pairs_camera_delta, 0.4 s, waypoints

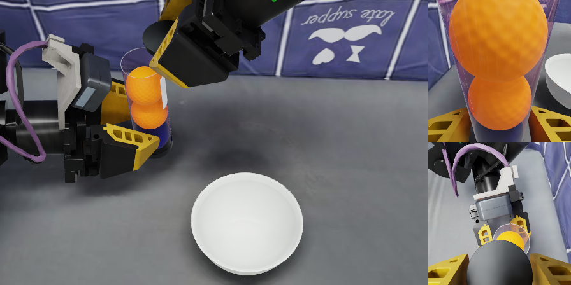R -43 -88 528, -75 35 55, 7 -80 60, 44. L -74 -20 643, 97 -4 25, 18 78 -60, 41. Camera 583, 0 -59 -81

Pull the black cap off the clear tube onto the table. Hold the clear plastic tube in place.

R: position x=+116 y=+74 z=+10 rotation rx=+5.9 ry=-3.8 rz=-1.5 grip=-44 | L: position x=-6 y=-16 z=-19 rotation rx=+4.0 ry=-9.1 rz=+0.8 grip=-41
